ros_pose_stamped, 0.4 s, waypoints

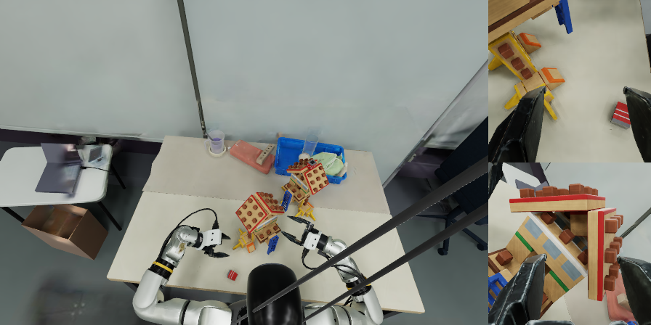R 282 -84 257, 51 86 -9, 70 -34 63, 50. L 238 119 167, 6 -82 -57, -99 1 -13, 51. Camera -103 78 1016, 66 -1 -75, 2 -100 3
right_pose: {position: {x: 0.2820, y: -0.0837, z: 0.2574}, orientation: {x: -0.482, y: -0.560, z: -0.663, w: 0.118}}
right_gripper: {position: 0.0500}
left_pose: {position: {x: 0.2381, y: 0.1192, z: 0.1673}, orientation: {x: 0.599, y: -0.651, z: 0.367, w: 0.288}}
left_gripper: {position: 0.0511}

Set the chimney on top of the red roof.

right_pose: {position: {x: 0.2820, y: -0.0837, z: 0.2572}, orientation: {x: -0.481, y: -0.560, z: -0.664, w: 0.118}}
right_gripper: {position: 0.0499}
left_pose: {position: {x: 0.2042, y: 0.1248, z: 0.0781}, orientation: {x: 0.538, y: -0.793, z: 0.166, w: 0.232}}
left_gripper: {position: 0.0504}
